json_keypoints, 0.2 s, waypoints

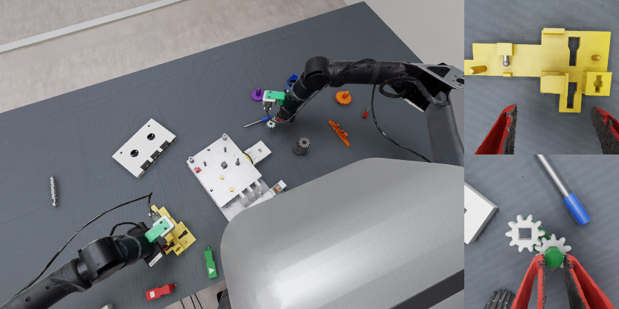R 488 -246 85, 14 20 -97, 79 -61 -1, 13. L 271 263 70, 9 -24 -97, -95 -32 -1, 53. Camera 169 76 773, 34 -15 -93, -40 -91 0
{"right": {"points": [470.5, -269.3, 201.1, 474.7, -235.6, 84.8, 500.5, -255.5, 84.6]}, "left": {"points": [259.4, 291.9, 185.5, 235.9, 250.8, 69.3, 305.4, 274.4, 70.0]}}

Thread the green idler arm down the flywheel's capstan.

{"right": {"points": [456.4, -213.0, 228.6, 459.3, -180.7, 112.6, 477.6, -188.9, 112.5]}, "left": {"points": [259.5, 291.9, 185.6, 235.5, 250.5, 69.4, 306.0, 274.5, 70.1]}}
